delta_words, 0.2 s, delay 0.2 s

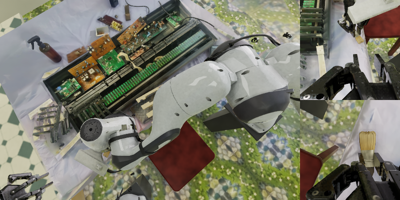R -202 800 -35, -9 98 -19, -90 1 44, 23. L -361 594 -135, 58 73 36, 59 -7 -81, 31. Camera 825, 0 97 25, 100 0 0

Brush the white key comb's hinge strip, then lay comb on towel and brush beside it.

R left 2 down 6 tipaway 0 close 23 L left 7 up 4 near 9 tipaway 0 close 1
